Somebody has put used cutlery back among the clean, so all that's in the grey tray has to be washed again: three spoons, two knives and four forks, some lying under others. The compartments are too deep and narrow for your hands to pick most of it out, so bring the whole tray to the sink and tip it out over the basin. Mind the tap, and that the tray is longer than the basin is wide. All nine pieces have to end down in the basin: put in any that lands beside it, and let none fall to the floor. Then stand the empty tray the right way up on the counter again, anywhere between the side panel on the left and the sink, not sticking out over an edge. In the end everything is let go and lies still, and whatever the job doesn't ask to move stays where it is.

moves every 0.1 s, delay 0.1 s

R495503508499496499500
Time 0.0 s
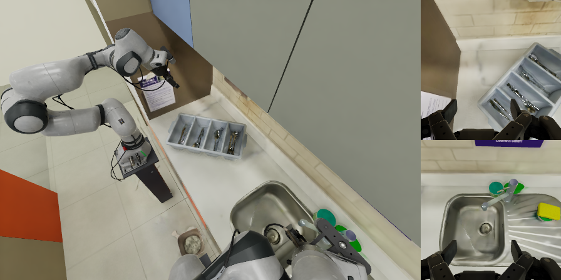C555 R581660260541587526554500416089e446612190 L456659461543586527551502414089e337613365

R490506516498491497500
R481511530497485495500
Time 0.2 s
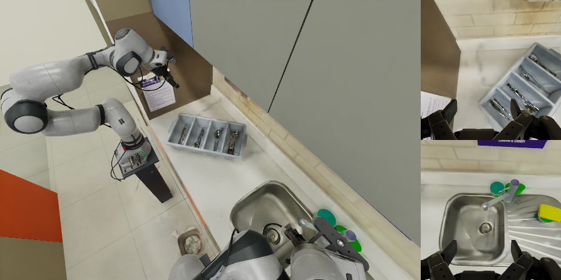C555 R580661262541587527557498418089e446613189 L456659461543586527551502414089e337613365

R476514536496481494500
R473517542495479494494
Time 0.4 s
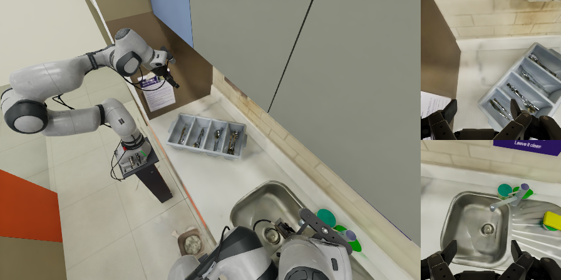C555 R575663269541587529567494426089e447614186 L456659461543586527551502414089e337613365

R473517542495479494494
R473519543496480494493
